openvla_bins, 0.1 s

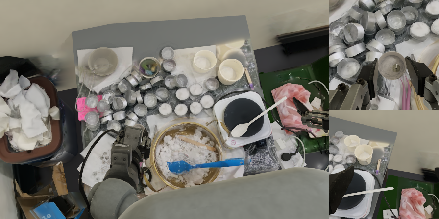R 341 -45 860, -31 -56 77, 92 -39 9, 100. L -73 57 1008, 9 -42 90, 99 13 -4, 36. Camera 1059, 0 -24 -97

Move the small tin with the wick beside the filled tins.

128 128 128 128 128 128 255 138 123 129 127 131 133 88
